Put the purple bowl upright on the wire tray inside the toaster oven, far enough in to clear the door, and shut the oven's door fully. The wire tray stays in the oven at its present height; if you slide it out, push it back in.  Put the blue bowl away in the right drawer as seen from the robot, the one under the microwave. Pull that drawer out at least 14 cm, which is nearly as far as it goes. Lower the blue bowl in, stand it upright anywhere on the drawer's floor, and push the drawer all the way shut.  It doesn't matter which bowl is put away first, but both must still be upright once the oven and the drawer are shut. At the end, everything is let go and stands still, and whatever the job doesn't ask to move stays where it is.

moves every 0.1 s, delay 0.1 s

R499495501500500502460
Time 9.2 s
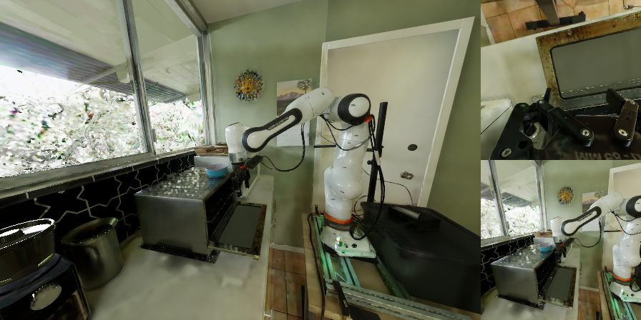C511 R500576425512599503454508412089e608477411

R499490501501500504460
R497476503502500511460
R497462505504500516460
R498443507506500524465
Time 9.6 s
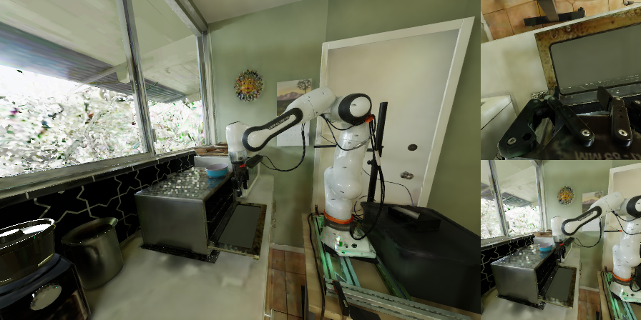C511 R498574426507600504453507412060e610477411

R501429508507500530475
R502422509508500535485
R503420510509500537495
R500431511510501538500
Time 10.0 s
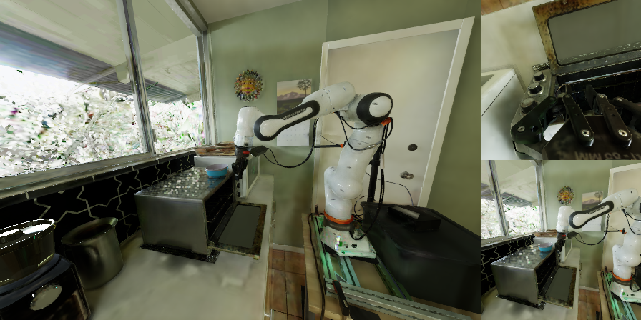C511 R493554429478597511452499412030e626478406

R496443513510501538500
R488463517511503538500
R482477522511506538500
R477489525512508538500
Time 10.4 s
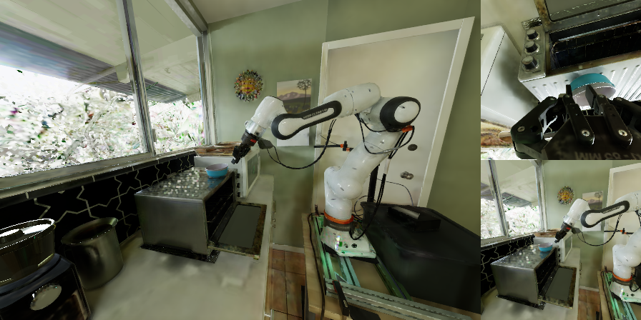C511 R487533433438576521454486412030e641483398

R474494525513509537500
R479498520511508529500
R484500516508506521500
R491500510504504512500
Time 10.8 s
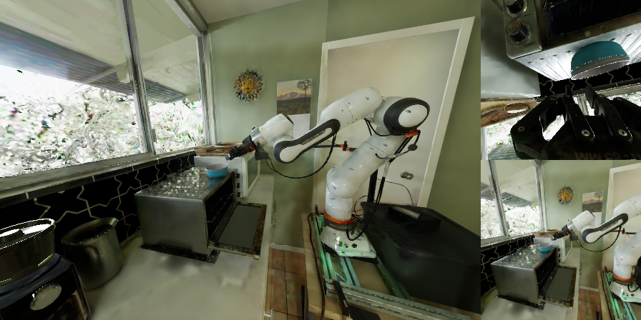C511 R480532439420550532453481414030e638484390

R495498506502502507500
R498497502501501503500
R500498500
hold
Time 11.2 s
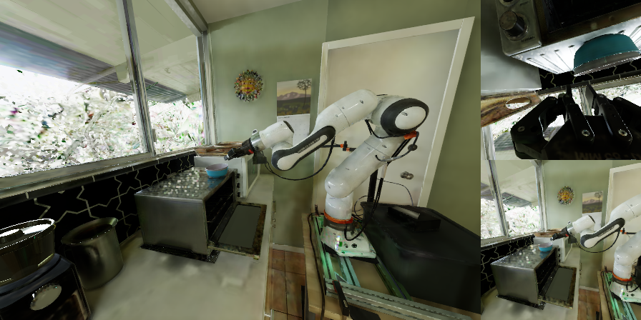C511 R478532441417544535453479414030e632484386

hold
hold
hold
hold
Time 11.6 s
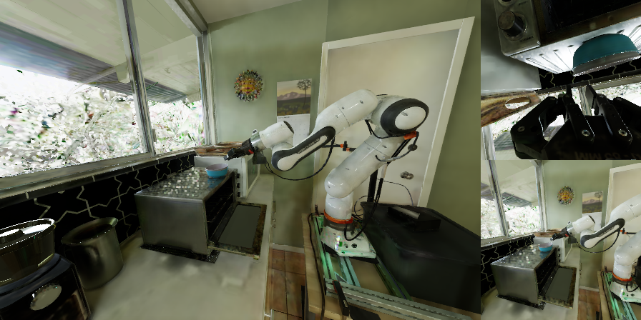C511 R478532440417543535453479414030e632484385

hold
hold
hold
hold
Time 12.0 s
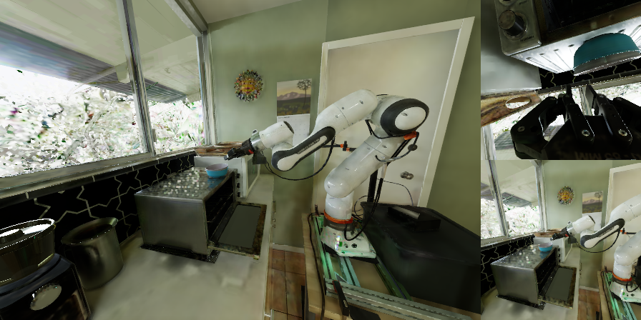C511 R478531441417543536453479415030e632484385

hold
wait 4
R495504502
R490508504
R483514506
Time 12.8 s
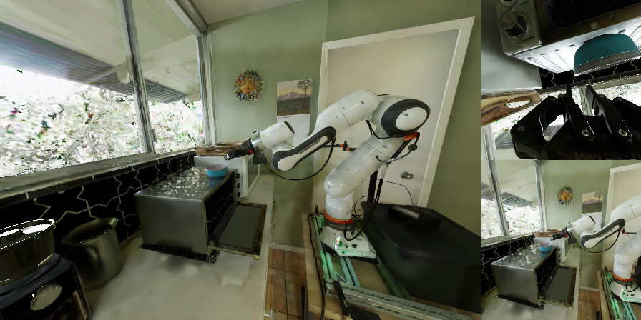C511 R478532441417543536452480415030e631484384

R477518508
R477518507
R478515505
R482507502
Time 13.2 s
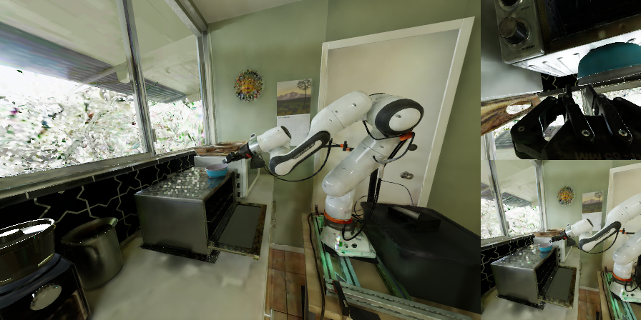C511 R475537443418543537451481415030e625484383

R486501500
R489497499
R491495499
R492496500499499501470
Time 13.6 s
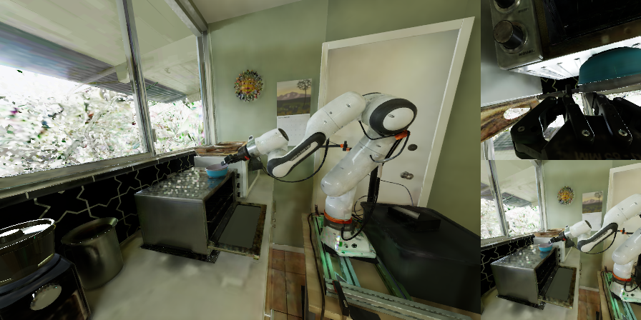C511 R473539443418543537452481415030e621483384

R493497500499499501470
R495499501499500501473
R497500501499500500483
R499500501500500500493
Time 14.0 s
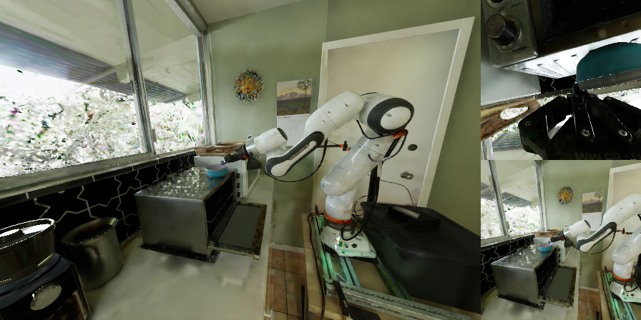C511 R471538443417543536452479415004e620482385

hold
hold
hold
hold
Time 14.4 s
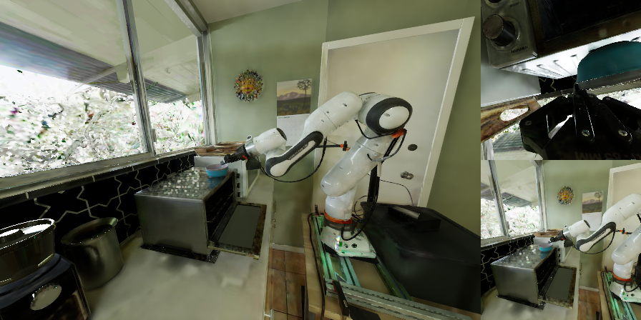C511 R471538443417543536452478415004e620482385

hold
hold
hold
hold
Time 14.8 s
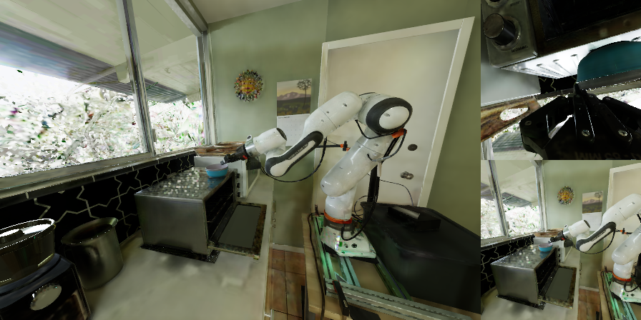C511 R471538443417543536452479415004e620482385

hold
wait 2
R501495499
R501490499
R501477500
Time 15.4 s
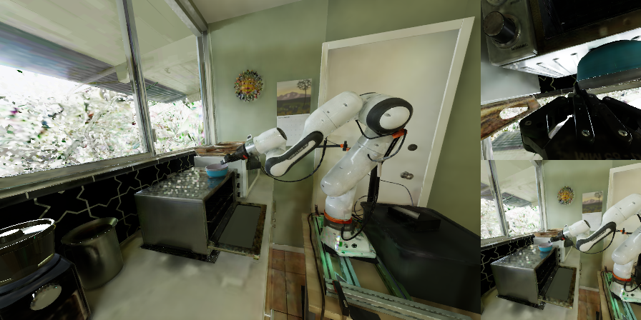C511 R471537443417542536453479414004e621482385

R501466500
R501466501
R500471501
R501485501
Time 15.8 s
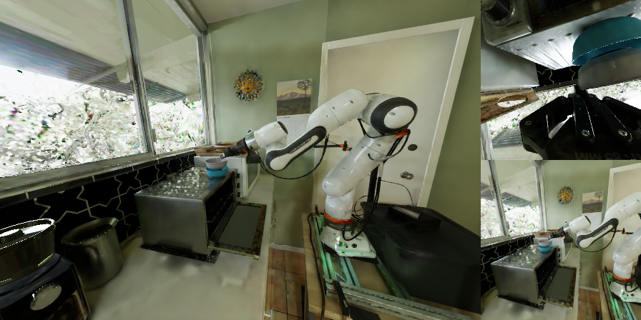C511 R471529443416541536453479414004e625482386

R500495502
R500501502
R500503502
R500503502
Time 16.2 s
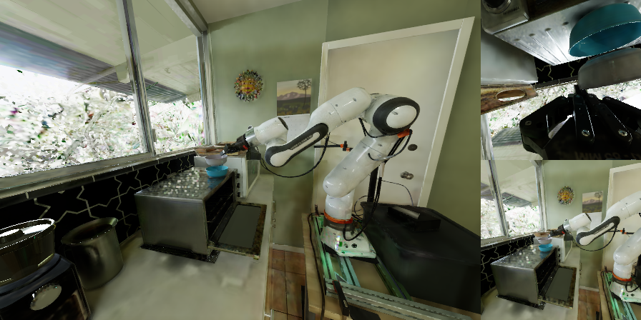C511 R471525442416541536453479414004e627483386

R500503502
R500502502
hold
hold
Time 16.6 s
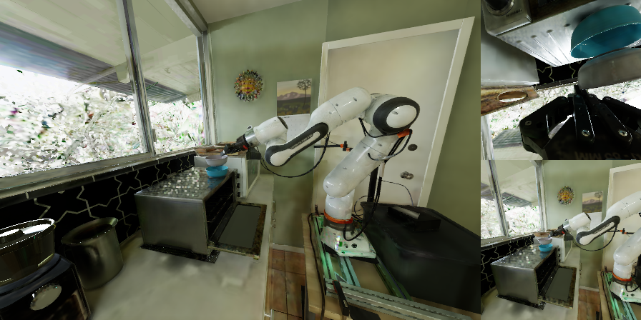C511 R471526443417542536452479415004e627482387

hold
hold
hold
hold
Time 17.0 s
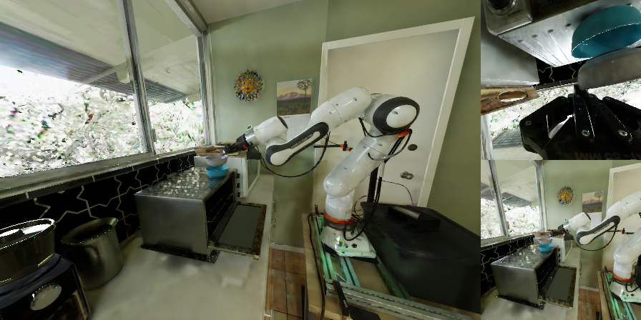C511 R471526443417543536452480414004e627482387

hold
hold
hold
hold
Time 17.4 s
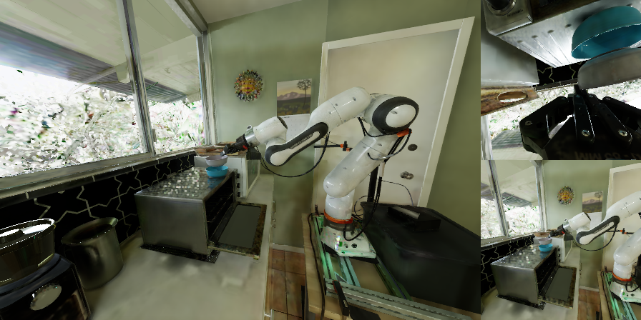C511 R471526443417543536452480414004e627482387

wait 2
R504499495
R508499491
R519499478
R531499467
R548499452
R562499442
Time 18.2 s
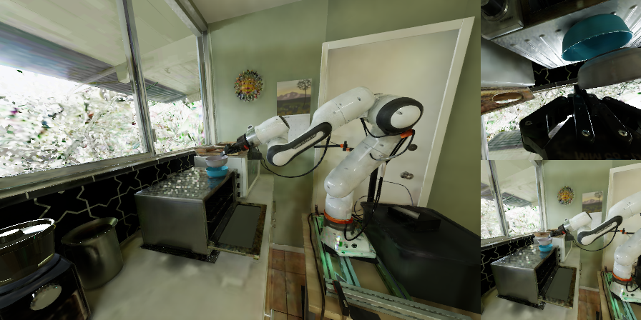C511 R474526434416544533455480413004e634485385

R568504439500503501496
R569510442500504502496
R555529454500505502496
R540546466501505502496
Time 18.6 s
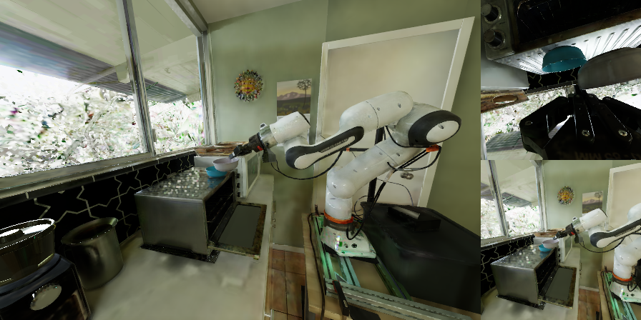C511 R489527414416544532456479413004e651495379

R524561478501505501496
R512570485501504501496
R504571488500504502496
R500570489500503503496
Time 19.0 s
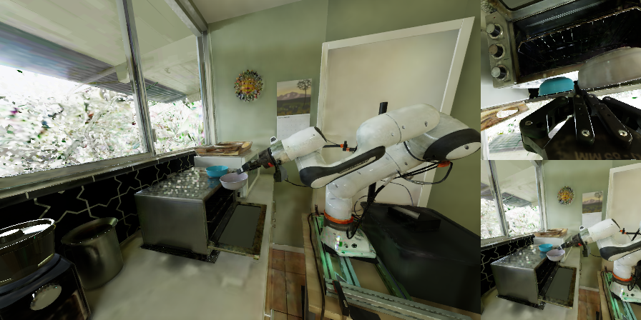C511 R494546403417545534454480413004e656503371

R493562493500503503496
R486554495500503503496
R473535505500502502496
R461519512
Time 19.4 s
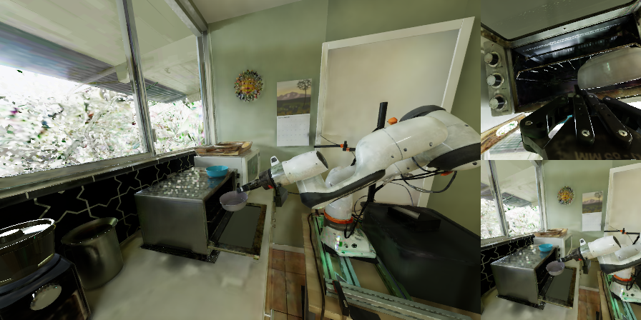C511 R492562400417544535453481414004e649506362

R452507516
R446503516497501501496
R453505513
R461507510
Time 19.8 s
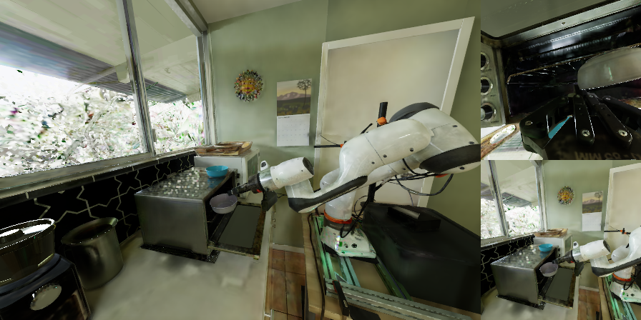C511 R479565404417542537452479415004e631504355

R472509506
R480510504
R488508502
R493506502
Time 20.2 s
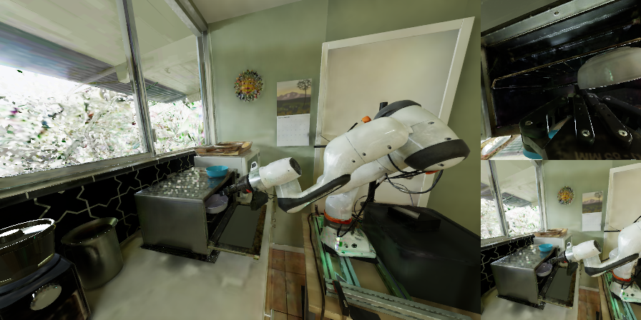C511 R472566405417543536452478415004e621502355

R496504502
R497503503
R498503503
R498503504
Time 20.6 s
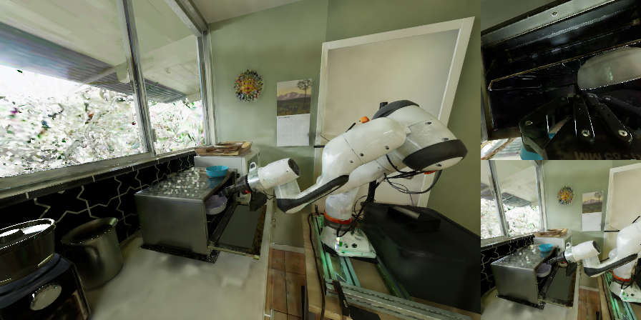C511 R471567405417543536452478415004e619502355

R498502504
R499502503
R500502502
hold
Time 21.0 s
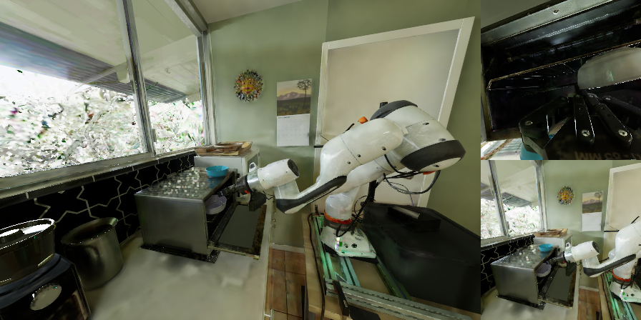C511 R471567406417543535453479414004e618503354

R501502500
R501502500
R501502500
R501502500
R501502500
R501502500
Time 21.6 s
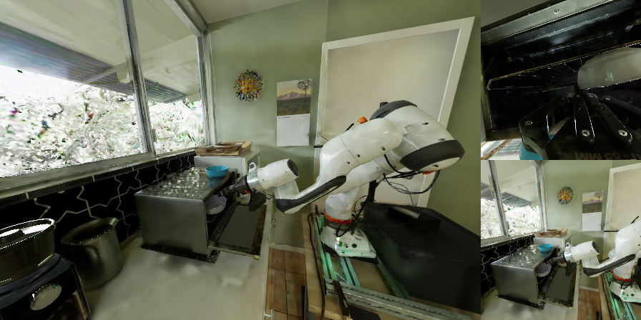C511 R471567406417543535453479414004e618503354

R501502500
hold
hold
hold
R501501500500501500520
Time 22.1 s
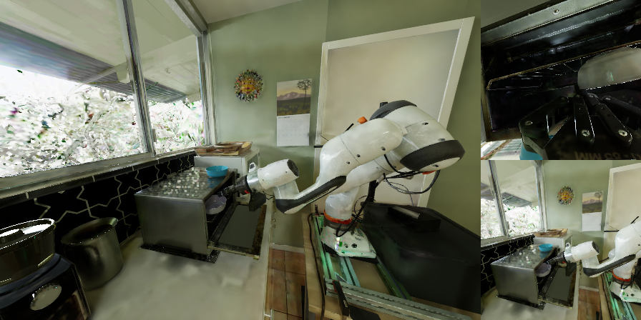C511 R471567406417543535453479414004e618503354

R501501500500501500520
R501501500500500500519
R500496502500501501509
R500494503
